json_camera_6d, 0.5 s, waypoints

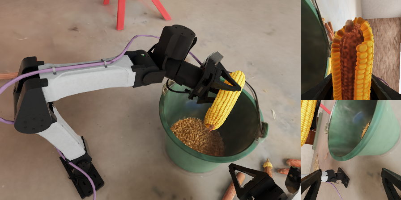R 203 177 426, -31 -37 88, 57 67 48, 89. L 200 -17 487, 91 41 -4, 19 -51 -84, 48. Camera 725, 1 -62 -79
{"right": {"position": [0.203, 0.177, 0.426], "rotation": [0.763, -0.646, -0.008, 0.570, 0.667, 0.481], "gripper": 0.089}, "left": {"position": [0.200, -0.017, 0.487], "rotation": [0.362, -0.757, 0.543, 0.192, -0.509, -0.839], "gripper": 0.048}}

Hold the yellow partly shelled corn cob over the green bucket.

{"right": {"position": [0.207, 0.080, 0.401], "rotation": [0.835, -0.493, 0.244, 0.217, 0.703, 0.678], "gripper": 0.090}, "left": {"position": [0.200, -0.017, 0.486], "rotation": [0.359, -0.760, 0.541, 0.186, -0.510, -0.840], "gripper": 0.005}}
